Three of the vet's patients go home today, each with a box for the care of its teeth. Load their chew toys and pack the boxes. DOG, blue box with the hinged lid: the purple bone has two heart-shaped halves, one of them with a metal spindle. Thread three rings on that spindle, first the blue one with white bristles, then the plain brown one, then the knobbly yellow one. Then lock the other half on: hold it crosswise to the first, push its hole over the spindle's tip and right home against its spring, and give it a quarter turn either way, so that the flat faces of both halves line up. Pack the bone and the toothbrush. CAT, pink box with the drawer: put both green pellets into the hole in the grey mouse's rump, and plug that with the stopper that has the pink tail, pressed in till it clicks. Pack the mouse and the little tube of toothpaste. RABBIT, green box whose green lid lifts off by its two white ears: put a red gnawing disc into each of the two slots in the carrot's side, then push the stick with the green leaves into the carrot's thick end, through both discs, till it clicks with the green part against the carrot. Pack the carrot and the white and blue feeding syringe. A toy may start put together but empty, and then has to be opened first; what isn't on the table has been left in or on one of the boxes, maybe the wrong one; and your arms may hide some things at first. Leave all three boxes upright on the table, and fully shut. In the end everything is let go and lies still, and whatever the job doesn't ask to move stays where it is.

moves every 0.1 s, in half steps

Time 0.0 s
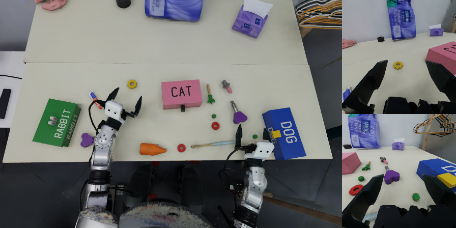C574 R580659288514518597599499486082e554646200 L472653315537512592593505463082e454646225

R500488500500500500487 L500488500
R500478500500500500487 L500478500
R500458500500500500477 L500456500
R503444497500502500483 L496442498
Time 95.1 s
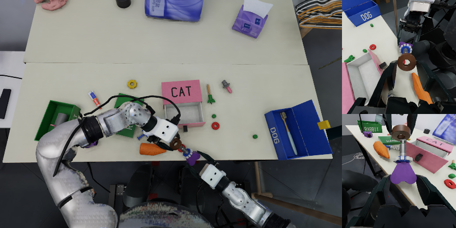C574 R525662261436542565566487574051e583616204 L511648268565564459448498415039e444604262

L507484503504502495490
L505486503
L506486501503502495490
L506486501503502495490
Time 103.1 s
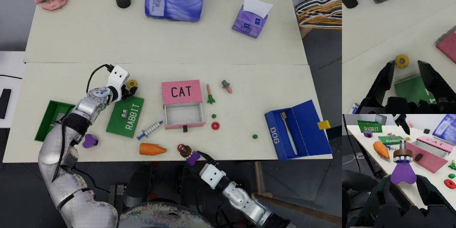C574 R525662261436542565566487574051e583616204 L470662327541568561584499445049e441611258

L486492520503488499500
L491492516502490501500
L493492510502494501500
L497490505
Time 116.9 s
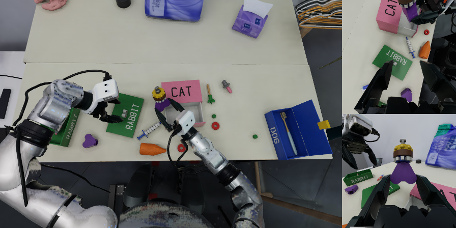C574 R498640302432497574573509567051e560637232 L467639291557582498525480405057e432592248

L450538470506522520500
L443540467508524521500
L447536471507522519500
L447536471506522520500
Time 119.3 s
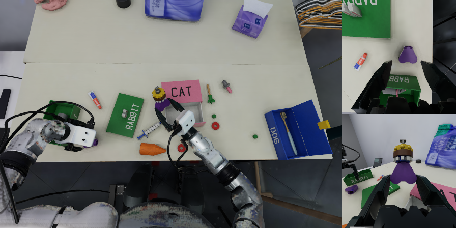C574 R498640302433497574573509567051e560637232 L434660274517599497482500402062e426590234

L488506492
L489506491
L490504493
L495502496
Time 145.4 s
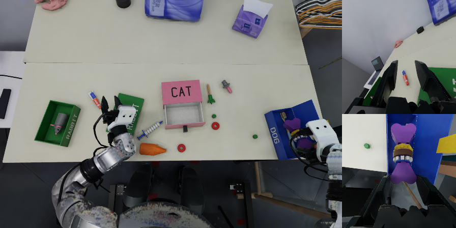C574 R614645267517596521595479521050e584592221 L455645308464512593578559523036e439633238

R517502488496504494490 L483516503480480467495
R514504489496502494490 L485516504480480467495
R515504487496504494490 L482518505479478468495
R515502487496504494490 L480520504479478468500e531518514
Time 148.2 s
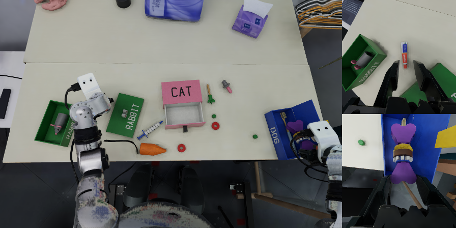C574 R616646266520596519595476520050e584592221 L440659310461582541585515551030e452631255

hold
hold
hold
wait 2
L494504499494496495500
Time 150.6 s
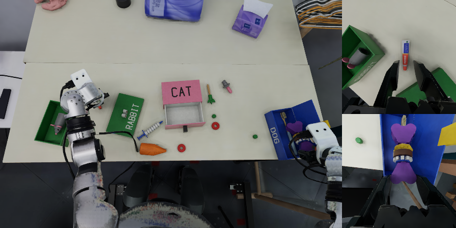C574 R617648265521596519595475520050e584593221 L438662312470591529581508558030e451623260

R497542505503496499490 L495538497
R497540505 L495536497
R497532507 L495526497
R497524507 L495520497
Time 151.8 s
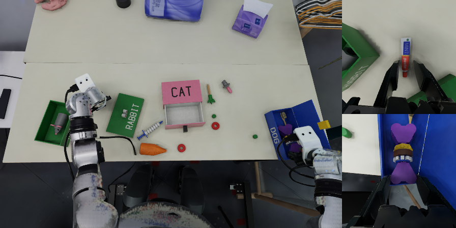C574 R617660266522596520594474521050e584598222 L437670312470591529581508558030e451624259

L498506495
L497504497499500502489
L498504495497500501489
L498504495497500501494
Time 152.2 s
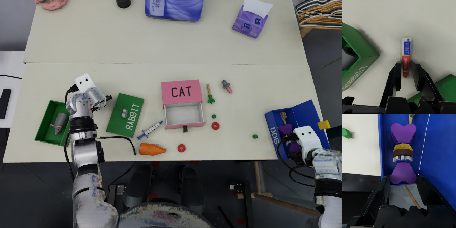C574 R617660266521596520594474521050e584598222 L437670312470591529581509558020e451624259

L499504497
L499504497
L499504497
L499504497500500500481
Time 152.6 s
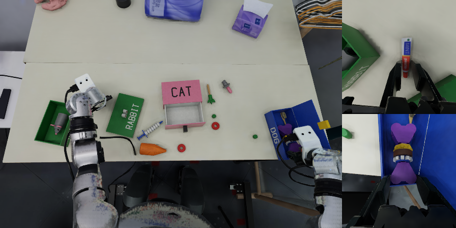C574 R616660266521596520594474521050e584598222 L437670312469591529581509558017e451624259

L499504497500500500481
L501502498500502500487
L502502496498500499487
L501502498498500499487
hold
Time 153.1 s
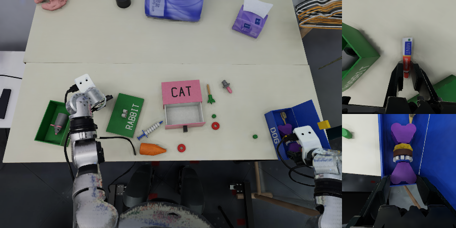C574 R616660266521596520594475521050e584598222 L437670312469591529581509558014e451624259

hold
hold
hold
R500500500501500498514 L501492498
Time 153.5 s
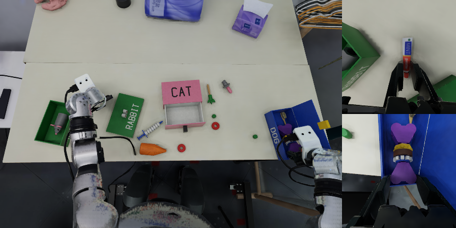C574 R617660266521596520594474521051e584598222 L437670312469591528581509558014e451624259

L501482498
R498484499 L503462499
R497470497499500502492 L506444505
R498444499499498502491 L520440509508512497490
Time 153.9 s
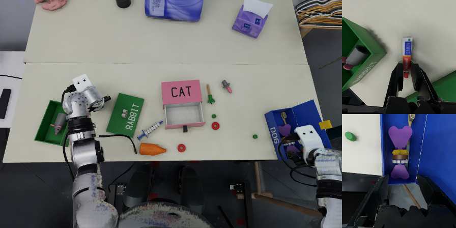C574 R616657266520595522594475521057e584597221 L436667309468591524581514557014e450624259

R503428499498500499494 L531446514508522497490
R504450495 L528462515507518499490
R501466498502508496500 L536474512504524500490
R500470504507516494500 L547476513504534500490
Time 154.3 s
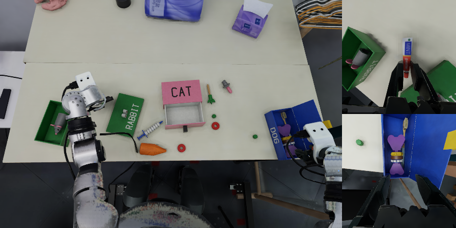C574 R616648267522595522595474519053e584593221 L440663309471592527587514546014e451624259

R495470520518526495500 L556474513504544500490
R491478529524534496500 L558476509504548500490
R489486533526538496495 L560478508504548500490
R486490531526538496495 L560478508504548502490
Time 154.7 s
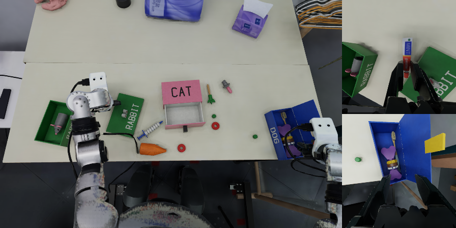C574 R616645271531591528595469495050e584593221 L449661309478592533597515521014e453625259

R485490533528536497500 L559480505502548501490e492488503
R488486532528536497500 L560478508502548501490e487480505
R493482530528536497500 L565478508503548499490
R498480523528536497500 L569480508503548499490
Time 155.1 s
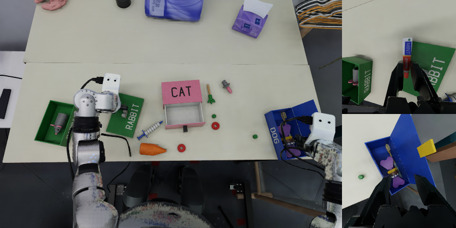C574 R615644275541585533590468470049e584595221 L457660308486592536598517493014e451623260

R504480520527538495495 L566480506503548499490
R504478520529538494495 L564480505501548498490
R506478520529538494500 L563480502500548500490
R504478520529536494500 L558482503501548503490
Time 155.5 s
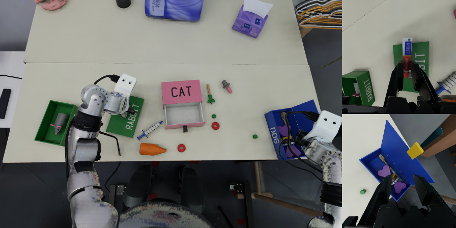C574 R617641278553577534578470445044e585598220 L467658307497593536592516465014e450617262

R510476518528538493500e501532503 L558484503501546503490
R506478516528536493500e499540506 L556482504501546503490
R508474517529536494495 L555480505502546501490
R513460519531538490495 L552480506504546502490
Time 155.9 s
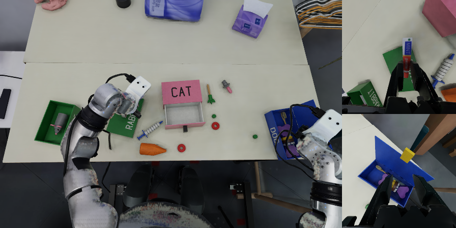C574 R619640280564570531562476425041e584604221 L476657306505594533579516440014e450611264

R511468518530538492500 L555482505504546502490
R511476514528538491500 L557484504504546502490e511446514
R512474512528538491500e486542525 L558482507504546502490e514446513
R513474510527538488500e484546530 L560484503500546500490
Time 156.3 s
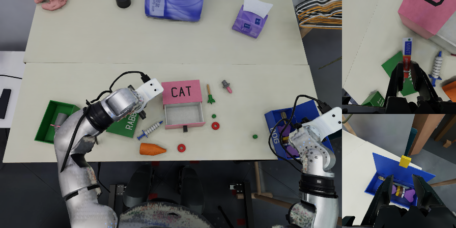C574 R620638283573564526544487411040e583609225 L484655305511595530559518422014e452603267

R519470507526540488500 L571490495499546502490
R525464503526542486500 L578486498505546503490
R517470506523534489500 L586482495507548503490
R513476506518524490500 L590480495508546502490
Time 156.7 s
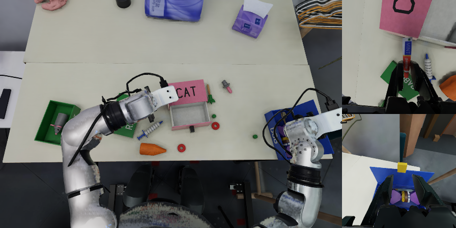C574 R623635284580557517522497403040e580614230 L494656303514596525536518408014e458599269

R509480504512514492500 L571480500509532500490
R503484503505506494500 L556480502508526497490
R500486504503502495500 L551478504508524497490
R497488505 L557476506508524497490
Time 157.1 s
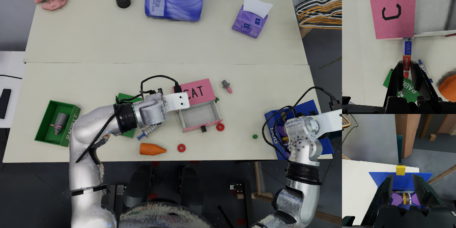C574 R624634283582555514517500401040e579614231 L502656301515596523520519404014e463598270

R497488507 L550478506509520495490
R497488507 L541478508509516495490
R497490507 L536478508507514494490
R498494504 L541476508507514494490
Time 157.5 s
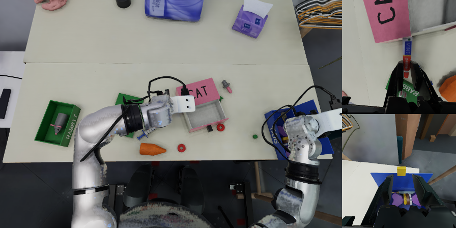C574 R624633284583554515517500401040e579614231 L506656300516596522512520403014e466597270

R499496502e497510503 L541476508507514494490
Re495510502 L533476509507510494490
L532478508507510494490
R504500495 L533478509507510494490
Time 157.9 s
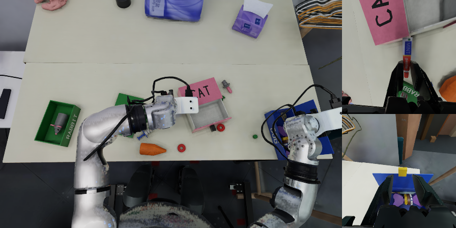C574 R623632285583553515518501402040e578615232 L508656300516596521508520402014e468597271

R501504498 L532476508507510494490
R501504498 L526476510508506493490
L522476510508504493490
L522478510506504492490
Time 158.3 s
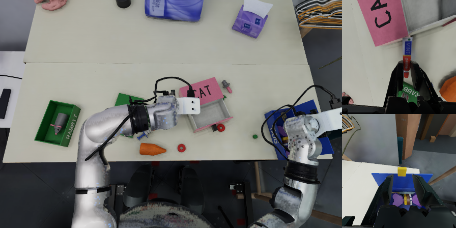C574 R624632284583554515517500402040e578615232 L509655300516596521506521402014e469596271

L520478509506504492490
L522478510506504492490
L518480508505504494490
L513486506
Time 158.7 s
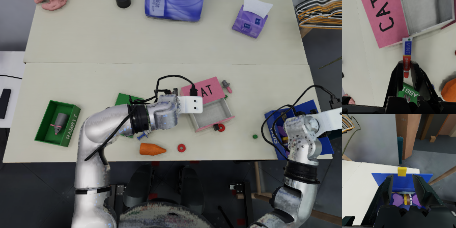C574 R624632284583554515517500402040e578615232 L512653301520595523505523403014e469596271

L504494502
L498500499
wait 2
R514508504499500506500
R528516506498500510500
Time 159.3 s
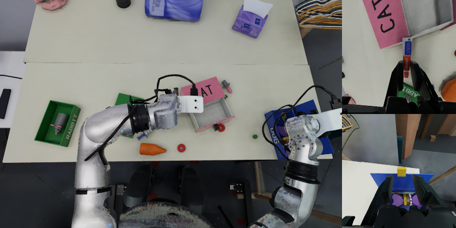C574 R625633284582555514517500401040e578614232 L512653301520595524505523403014e470595270

R538520509498500510500
R542524508497498507500
R532524506
R525518503
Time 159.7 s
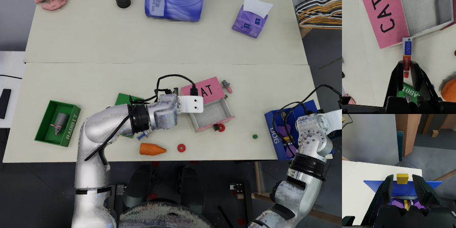C574 R631638285579560514517500401040e577612236 L512653301520595524505523403014e470595270

R512508503
R505500504
R499496506501498498482
R499494506501498498482
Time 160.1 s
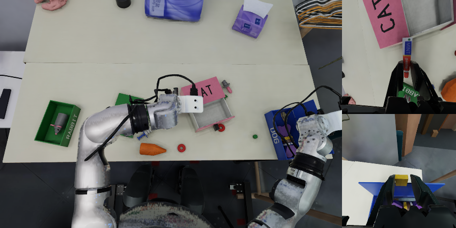C574 R632639285579560513517500401032e577611236 L512653301520595524505523403014e470595270

R497494505501500498490
R499494502
R499494502
R501494503
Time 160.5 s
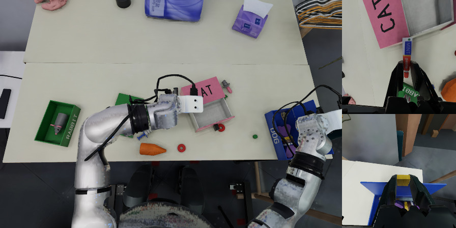C574 R632639286579560514517500402024e577611236 L512653301520595524505523403014e470595270

R495492502503500493500 L506494501501496498490
R489490499504500486500 L513490500500494496490
R477486498507498475500 L531484499501490489490
R467482496508498468500 L546482497500488485490
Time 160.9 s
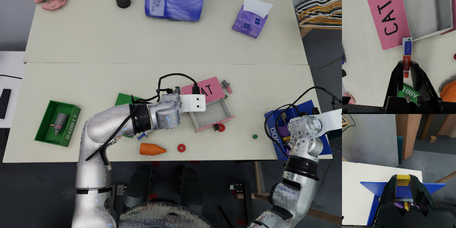C574 R630638285585551515518499402024e577615234 L515651302522594526509525404014e471596270

R458484496511500461500 L557488495499484482490
R456486495510500459500 L560496494498480479490
R453490496512500459500 L562504495497478479490
R452494495510498459500 L561504497497478479490
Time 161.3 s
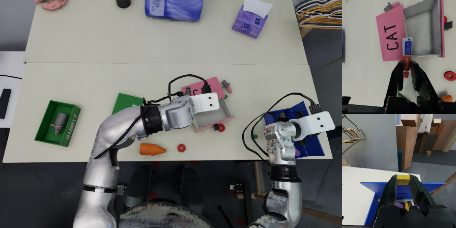C574 R622637284594529517518499402024e576622229 L526649301530591530521524405014e478599270

R450504494509500471500 L558506498498480479490
R446512493506500483500 L554508498498480479490
R445524490502500496500 L541510497499484484490
R445536490499498502500e471542491 L533510495497488488490
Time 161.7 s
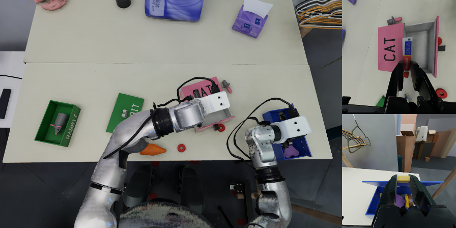C574 R613639283597519517517500402024e573628228 L535650301536587534534522408014e484603269

R450546490499498506500e467546491 L518508495496494494490
R458548492499500506500 L509508495
R470544493499502506500 L503506493
R477546494 L506506492
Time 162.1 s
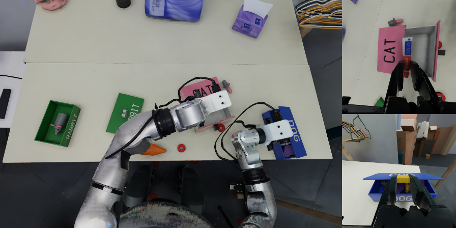C574 R605647282596523517517501402024e568634227 L536650302536587535537521409014e485604268

R481546493497500505500e468530492 L506506492
R487542494e469530490 L504506491
R494532493 L503504493
R500522496499500502500 L503504495
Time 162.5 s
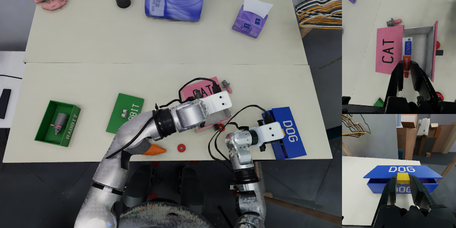C574 R602652282595524518518501402024e564638227 L537651301537587533536520409014e485604268

R498526495
R498528495
R498524495e477518492
R498524495e475518493
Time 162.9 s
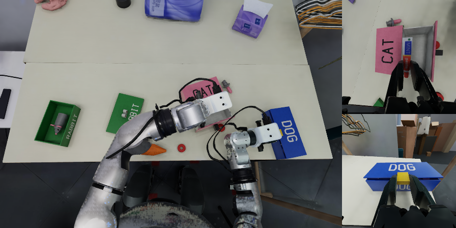C574 R602655282595525518518502402024e562639227 L537651301537587533536520409014e485604268

R499522493497500503500
R503516495
R501516494
R501514494
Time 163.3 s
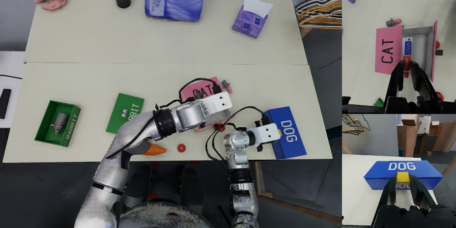C574 R602656282595525518518502402024e560640226 L537651301537587533536520409014e485604268

R499512493
R499512493
R499512493
R499510493
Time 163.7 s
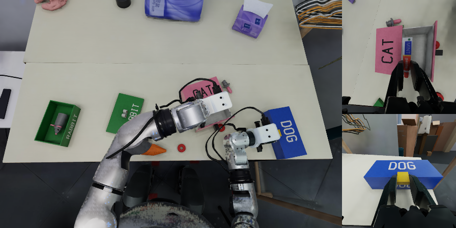C574 R602657282595526519519502402024e560640226 L537651301537587533536520409014e485604268

R500508496
R500508496
R500506496
R500506496
R500506496
R499506497
R499504497
R500504496
R499504497
R499504497
R501504498
R499504497
R499504497
R501504498
R499504497
R499504497 L498508499
R501504498 L498514499502500501490
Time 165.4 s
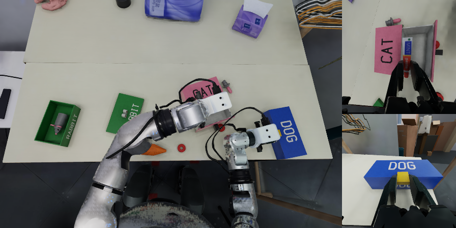C574 R602657282595526519519502402024e560641226 L537652300537587533536519409014e485605268

R501504498 L498528499504502502490
R499504497 L500536500505502503490
R499504497 L503540499
R501504498 L502536505506500501490
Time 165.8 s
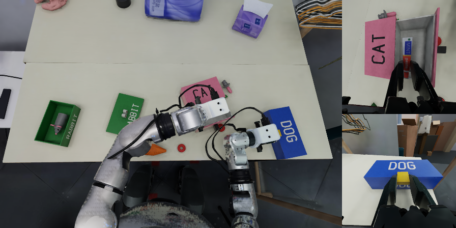C574 R602657282595526519519502402024e560641226 L537659298537588532535519408014e485608267

R501504498 L498530508
R501504498 L498518508
R499504497 L498514508
R499504497 L499514506
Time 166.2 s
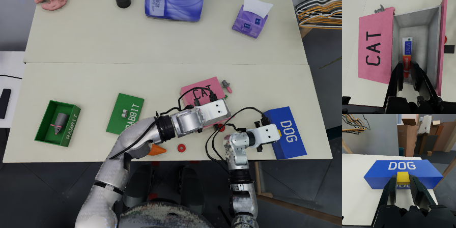C574 R602657282595526519519502402024e560641226 L537663299537587533535520409014e485611267

R501504498 L497516505
R501504498 L499514506
R501504498 L499512506
R501504498 L499512506
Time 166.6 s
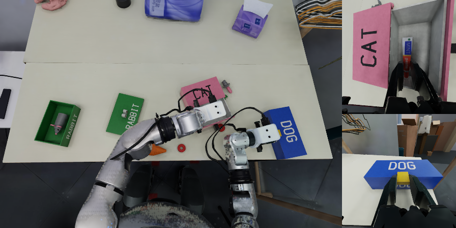C574 R602657282595526519519502402024e560641226 L537666299537587533536520409014e485612266

R499504497 L497512505
R499504497 L497506505
R501504498 L498502504
R501504498
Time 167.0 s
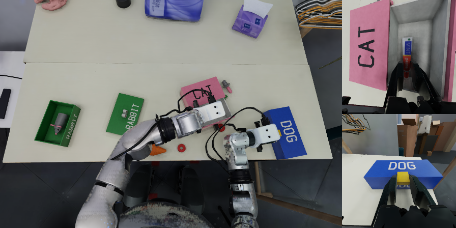C574 R602657282595526519519502402024e560641226 L537667299537587533536520409014e485613266

R501504498
R499504497
R499504497 L498498504
R499504497
R501504498
R501504498
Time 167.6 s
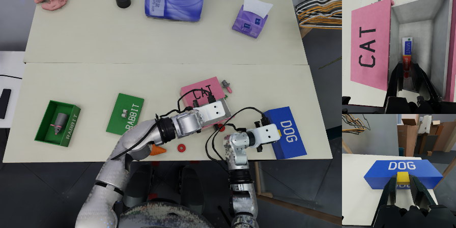C574 R602657282595526519519502402024e560641226 L537667299536587534535521409014e485613266

R501504498
R499504497
R499504497
R501504498
R501504498497500501515 L500500500500500500514
R501504498497502501515 L499500502500500500505
R491502500499498502509 L499486502
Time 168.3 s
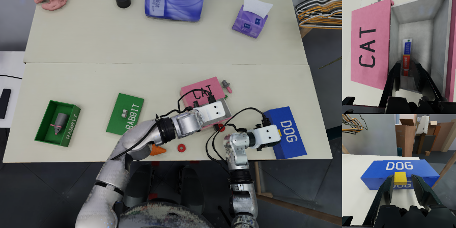C574 R602657280595526516516502401037e559641226 L537667299536587534535521409020e485613266

R481500502 L500470500
R467496500e475514493 L501442498
R456492500e466518493 L501424498
R475472506507498494500 L501444494
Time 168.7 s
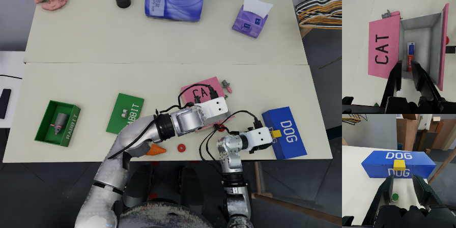C574 R596660278594530516518497402038e556643223 L536657301535586536535523409019e484609267

R486462511508490493500 L480452491495496497500
R478472510504480495500 L459450492495490496500
R475474511506478496500e489512475 L459450492495490496500
R474476514505472498500e488512474 L457462484495490496504
